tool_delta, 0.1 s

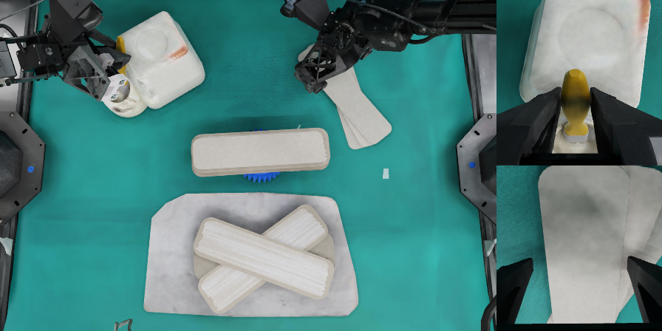R 155 794 340, 1 100 -1, 79 0 62, 70. L -213 675 327, 51 75 43, 66 -2 -75, 20. Camera 811, 0 98 20, 100 0 0

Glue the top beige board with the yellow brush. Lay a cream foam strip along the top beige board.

R500500500500500500501 L507500491500500499492
